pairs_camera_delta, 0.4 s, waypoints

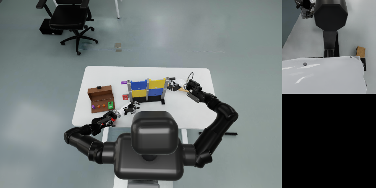R 217 -48 1166, -75 37 54, -9 -88 47, 18, tips -54 118 196, -56 174 188, -64 128 153, -84 130 144, -104 131 134. L -12 91 1137, 91 -29 -29, 9 -54 83, 31, tips 39 125 192, 44 183 195, 56 130 159, 76 134 150, 96 137 141. Camera 1190, -1 -47 -88

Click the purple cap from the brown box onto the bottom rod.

R: position x=+0 y=+0 z=+0 rotation rx=+0.1 ry=+0.1 rz=+0.1 grip=-18 thumb thumb_x=+0 thumb_y=+0 thumb_z=+0 index index_x=+0 index_y=+0 index_z=+0 | L: position x=-29 y=+28 z=+7 rotation rx=+12.3 ry=-11.3 rz=+22.6 grip=+6 thumb thumb_x=+0 thumb_y=+0 thumb_z=+0 index index_x=+0 index_y=+0 index_z=+0
